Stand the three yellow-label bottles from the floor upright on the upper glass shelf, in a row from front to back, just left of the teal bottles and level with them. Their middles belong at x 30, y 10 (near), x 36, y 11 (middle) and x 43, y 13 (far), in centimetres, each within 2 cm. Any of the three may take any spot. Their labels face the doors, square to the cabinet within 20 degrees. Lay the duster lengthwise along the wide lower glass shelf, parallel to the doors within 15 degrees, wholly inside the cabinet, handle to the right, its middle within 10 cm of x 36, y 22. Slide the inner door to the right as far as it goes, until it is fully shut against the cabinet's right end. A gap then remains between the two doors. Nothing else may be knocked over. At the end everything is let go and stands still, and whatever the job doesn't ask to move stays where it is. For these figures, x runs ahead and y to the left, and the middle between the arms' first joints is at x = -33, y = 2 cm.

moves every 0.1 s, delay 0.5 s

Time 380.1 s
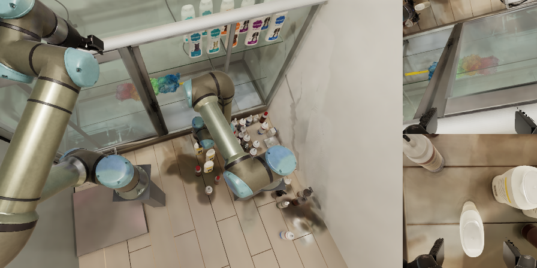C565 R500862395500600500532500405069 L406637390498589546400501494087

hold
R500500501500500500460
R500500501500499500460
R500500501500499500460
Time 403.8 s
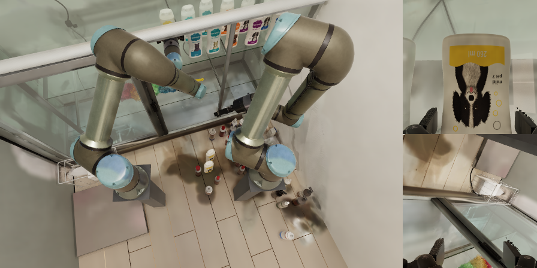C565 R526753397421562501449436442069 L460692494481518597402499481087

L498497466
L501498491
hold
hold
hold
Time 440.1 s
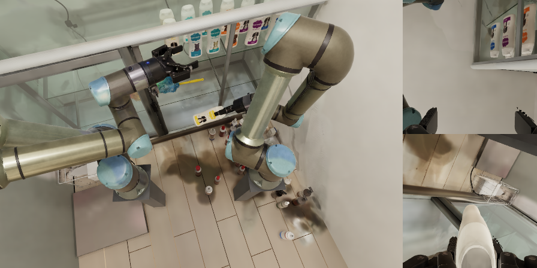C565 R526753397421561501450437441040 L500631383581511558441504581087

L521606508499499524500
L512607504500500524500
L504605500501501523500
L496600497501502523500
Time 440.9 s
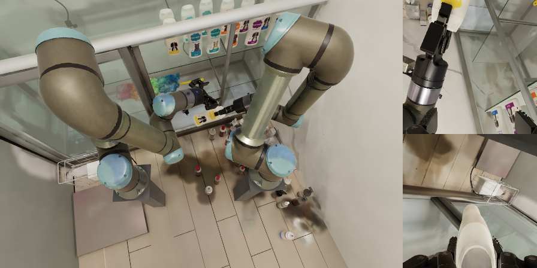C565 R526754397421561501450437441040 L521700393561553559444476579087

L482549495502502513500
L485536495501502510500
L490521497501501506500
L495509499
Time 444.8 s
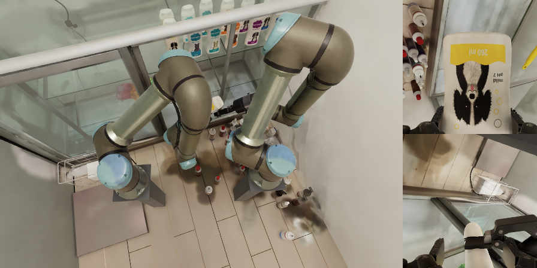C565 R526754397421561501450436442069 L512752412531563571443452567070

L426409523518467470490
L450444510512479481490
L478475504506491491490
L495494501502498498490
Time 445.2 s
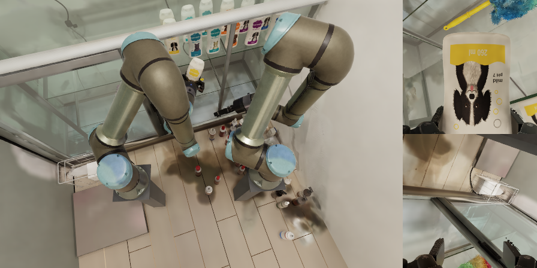C565 R526754397421561501450436442069 L493714434508536593406471520070

hold
hold
hold
hold
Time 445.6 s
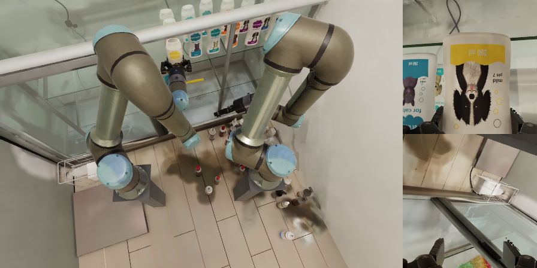C565 R526754397421561501450436442069 L472689440486520597401499486070

L502502513500499500490
L502505543501495500490
L497507572501491500490
L493506569501491501490
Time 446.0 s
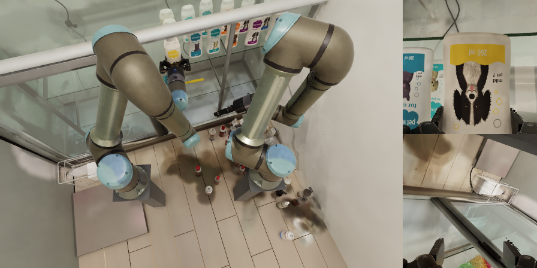C565 R526754397421561501450436442069 L471688440485519597401500485070

L493504537500495501490
L497502510
hold
hold
hold
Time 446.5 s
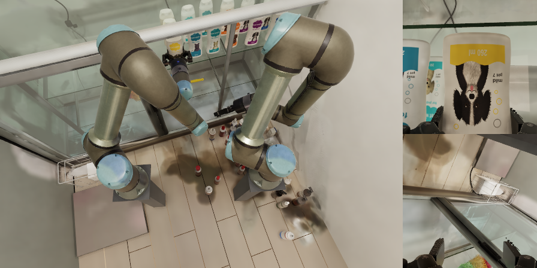C565 R526754397421561501450436442069 L471690460477518596403500477070

L500501500
L500502500
L500503500
L500503500
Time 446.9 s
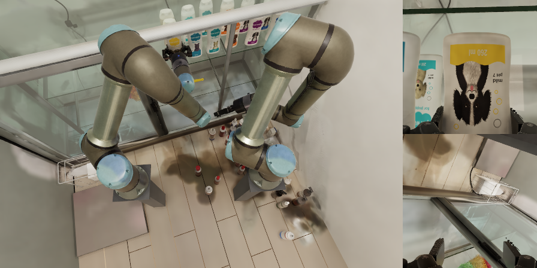C565 R526754397421561501450436442069 L470691462476518595403500476070

L500503500
L500503500
L500503500
L500502500
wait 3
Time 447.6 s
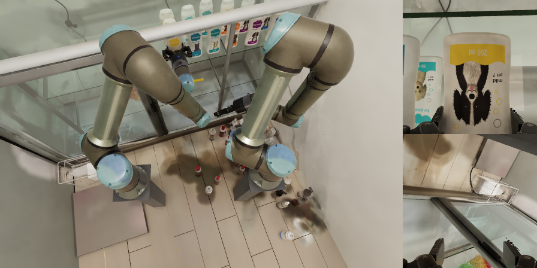C565 R526754397421561501450436442069 L470692462476518595403500476070

hold
L500501500500500500517
L500500500500500500517
L500500500500500500517
L500500500500501500512
hold
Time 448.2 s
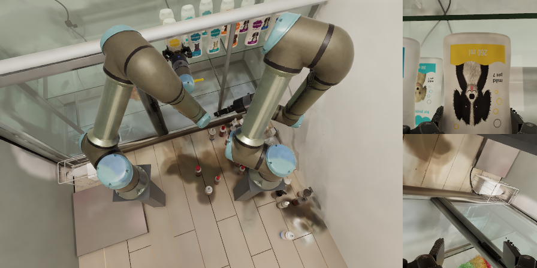C565 R526754397421561501450436442069 L470692462476518595403500476070

hold
hold
L501497495500501500500
L505490482499505500500
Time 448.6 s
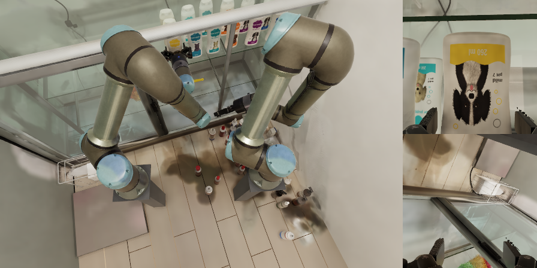C565 R526754397421561501450436442069 L470692462476518595403500476087

L510480464497511500500
L512474447496516500500
L510474436495518499500
L504479432495519499500
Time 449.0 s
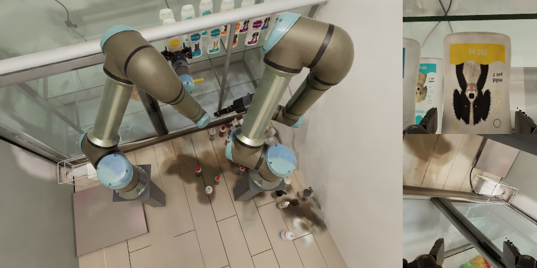C565 R526754397421561501450436442069 L470692462477518596403500476087

L499486435495518499500
L495492446496515500500
L497496465497510500500
L498498484499505500500
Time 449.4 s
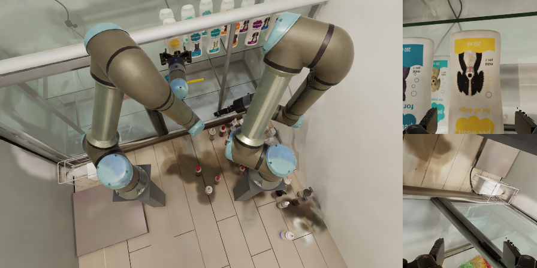C565 R526754397421561501450436442069 L473686448490521597401499490087

L501500496
hold
hold
hold
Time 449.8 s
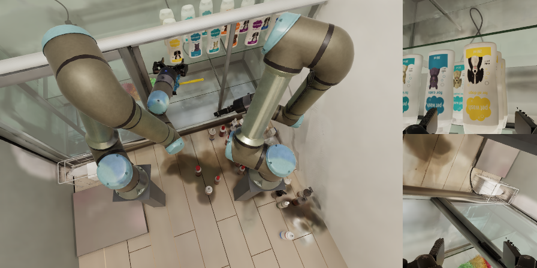C565 R526754397421561501450436442069 L472681427510527596401500510087

hold
L503497499500501499500
L509489496500504498500
L518476491500509496500
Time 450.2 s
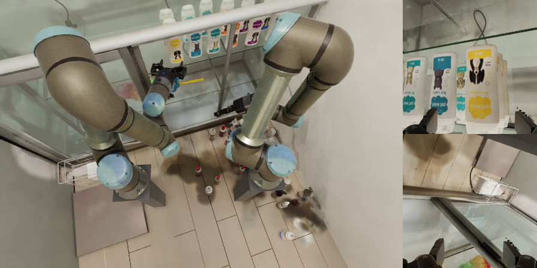C565 R526754397421561501450436442069 L472680424512527595401500513087

L526463485500514495500
L531451478501519494500
L532441470502522493500
L530433462504524492500
L525429454505525492500
L519428446507525492500
L511429441508525492500
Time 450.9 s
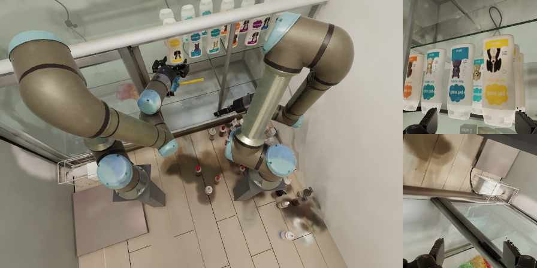C565 R526754397421561501450436442069 L480669419528526592404505528087

L504434440508523492500
L498443443508521494500
L494453449508517495500
L493465459507513496500
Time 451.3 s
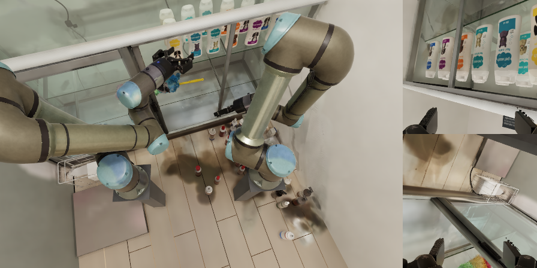C565 R526754397421561501450436442069 L489648406554519582416511553087

L494478473504508497500
L497491488502504499500
L499497497
hold
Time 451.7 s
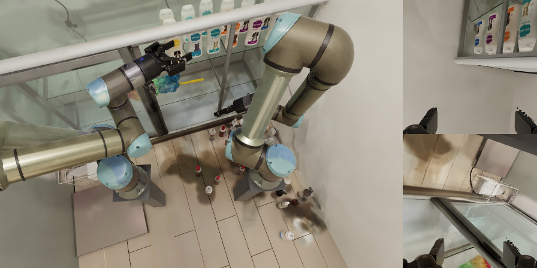C565 R526754397421561501450436442069 L491623383578504562437510577087

hold
hold
hold
R499502505
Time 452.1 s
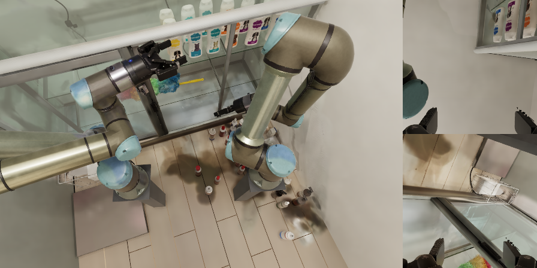C565 R526754397421561501450436442069 L490618376582500557444509582087

R495507518501499501500
R487516536502499503500
R476527551503498505500
R463538558503497507500
R449548558504495508500
R436557551503494510500
R427563538503493510500
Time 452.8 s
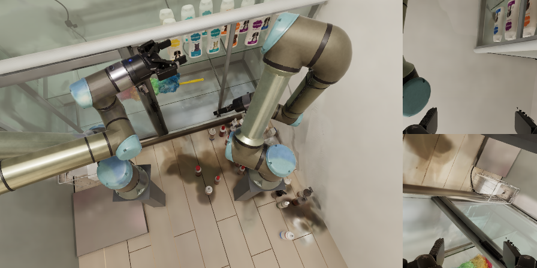C565 R525755401421561501450436441069 L489618376582500557444508582087

R423565522501493511500
R426562505501493510500
R435555494500493509500
R449543488500494507500
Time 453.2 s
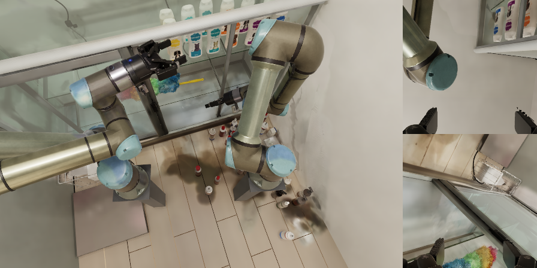C565 R511769421416554500459435436069 L489618376582500557444508582087

R468527490499496505500
R486512494499499503500
R497503498
hold
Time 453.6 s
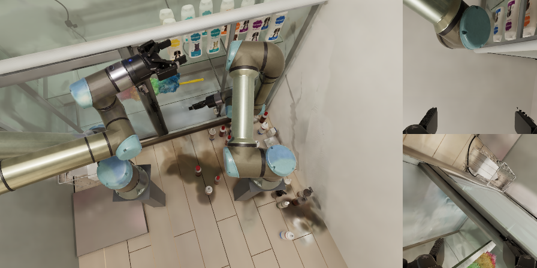C565 R484792428410542493473432432069 L489618376582500557444508582087

hold
hold
R497506502502499500500
R489518510509497500500
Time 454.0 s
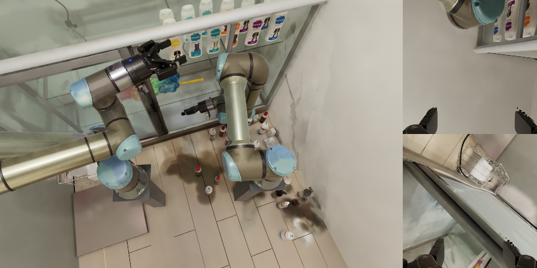C565 R473801425408537489480430431069 L489618376582500557444508582087

R477536519519494500500
R466550522528492500500
R459558518534491501500
R455559509536491503500
R455555498535491504500
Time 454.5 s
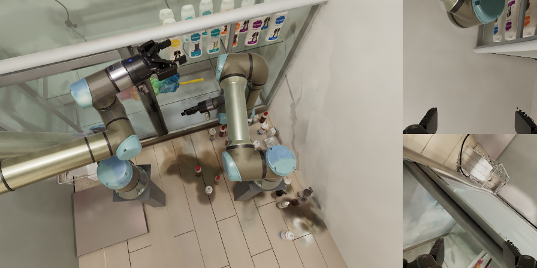C565 R472802426408537489481431430069 L489618376582500557444508582087

R460546488532492504500
R469535484526493504500
R481522487517496503500
R491510494507498501500
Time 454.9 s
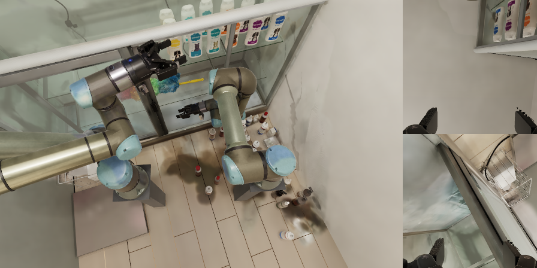C565 R460819433408539494489460409069 L489618376582500557444508582087

R498502498
hold
R499498502
R499497503
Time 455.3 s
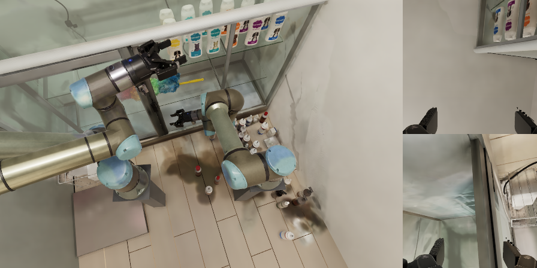C565 R446836428406534499501498400069 L489618376582500557444508582087

R499497503
R500498502
hold
hold
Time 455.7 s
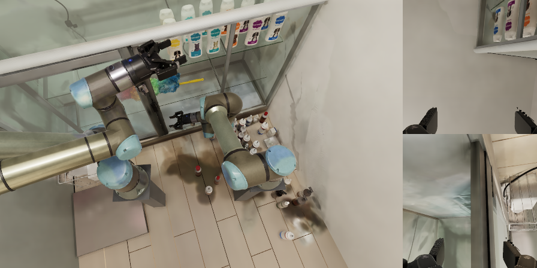C565 R445837427406535499501499400069 L489618376582500557444508582087

hold
R492501502500498501500
R473502505500493503500
R455501505500489505500
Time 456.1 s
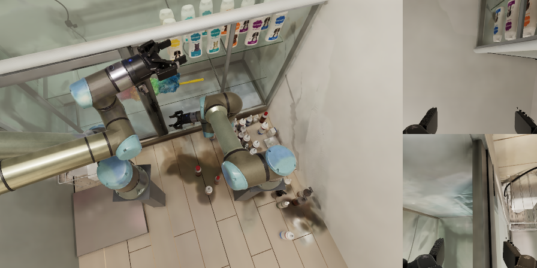C565 R445837428406535499501500400069 L489618376582500557444508582087

R458501501500489505500
R478501498500494503500
R495502497
R500502497
R500502498
R500502498
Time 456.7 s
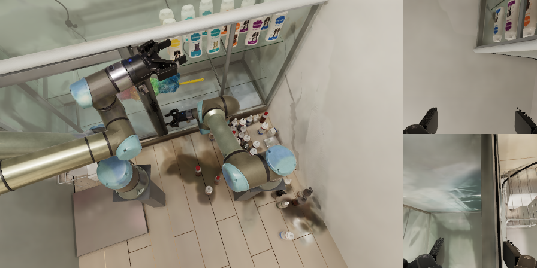C565 R435836430405531491510500400069 L489618376582500557444508582087

R500502498
R500502498
R500501499
R500501499
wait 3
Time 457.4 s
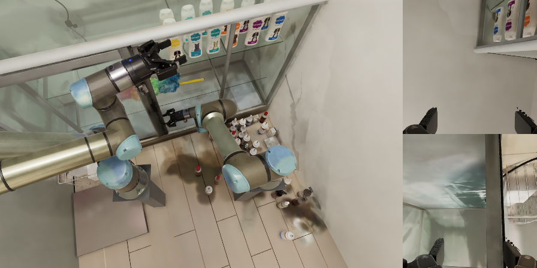C565 R432836430405529488513500401069 L489618376582500557444508582087

hold
R500500502
R501500503
R501499504
R501499505
R502498506
R502498507
R504498506
R504497506
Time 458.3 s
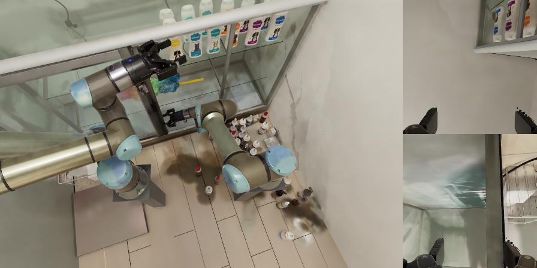C565 R431837430405529487513500401069 L489618376582500557444508582087

R506497507
R506497507
R507497507
R507497507
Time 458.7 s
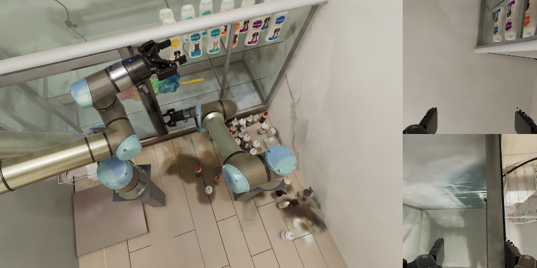C565 R432837430405529487514500401069 L489618376582500557444508582087

R508497507
R508497507
R509497507
R509497507
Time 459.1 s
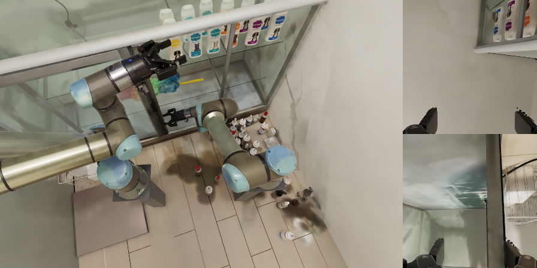C565 R434837431405529487514500401069 L489618376582500557444508582087

R510497507
R509497507
R509497506
R509497506
